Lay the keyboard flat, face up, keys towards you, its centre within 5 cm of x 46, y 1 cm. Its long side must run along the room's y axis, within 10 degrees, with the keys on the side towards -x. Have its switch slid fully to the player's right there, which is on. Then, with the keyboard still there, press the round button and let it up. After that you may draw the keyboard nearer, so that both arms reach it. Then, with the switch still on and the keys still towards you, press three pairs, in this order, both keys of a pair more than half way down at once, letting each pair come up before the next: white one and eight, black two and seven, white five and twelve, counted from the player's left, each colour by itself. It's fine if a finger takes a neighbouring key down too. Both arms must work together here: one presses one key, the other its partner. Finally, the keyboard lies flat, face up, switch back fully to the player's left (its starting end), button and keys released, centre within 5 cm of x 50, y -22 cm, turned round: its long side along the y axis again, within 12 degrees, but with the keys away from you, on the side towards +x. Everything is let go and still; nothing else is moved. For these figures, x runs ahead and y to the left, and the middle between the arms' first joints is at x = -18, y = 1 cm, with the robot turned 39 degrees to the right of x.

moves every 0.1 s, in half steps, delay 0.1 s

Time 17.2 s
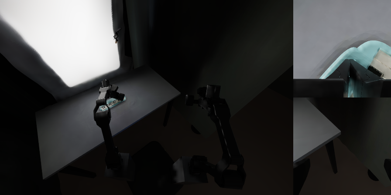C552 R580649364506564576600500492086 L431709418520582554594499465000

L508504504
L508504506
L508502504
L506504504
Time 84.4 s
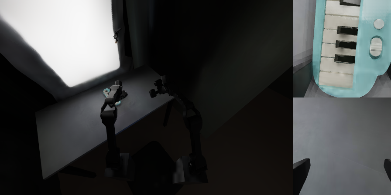C552 R515686412455571554583511555086 L430715403473593524567500574079

L502496508502514502490
L503496510502516502490
L503498510502516502490
L502496508502512502490
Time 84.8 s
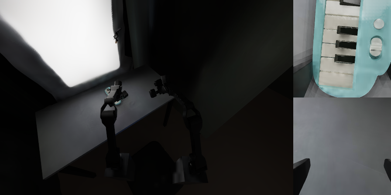C552 R515686412455571554583511555086 L431715405476593527574500567079

L500496508500512502490
L503496510500516500490
L502496508502510500490
L502498506502508502490
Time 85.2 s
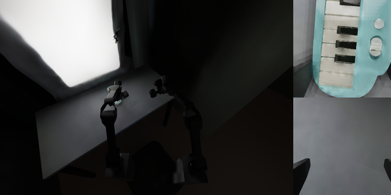C552 R515686412455571554583511555086 L432715406479593529580500560079

L500498506502508502490
L498496504500506502490
hold
L500496502
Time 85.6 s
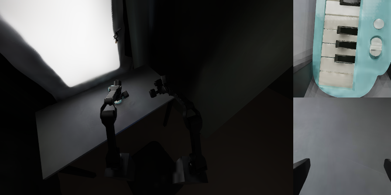C552 R515686412455571554583511555086 L432715407480593530583500556079

hold
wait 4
L500500504502506500490
L502500504502510500490
L502500506500514500490
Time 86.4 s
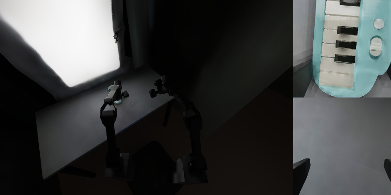C552 R515686412455571554583511555086 L432715408481593532584499554079

L504500508500518500490
L507498514500524500490
L509502514500530502490
L509500516500532502490
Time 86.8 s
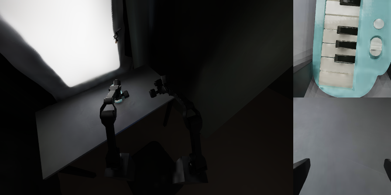C552 R515686412455571554583511555086 L433715409485593534591499542079

L507498516500532502490
L509500516500530502490
L507502514500530500490
L509500516500532502490
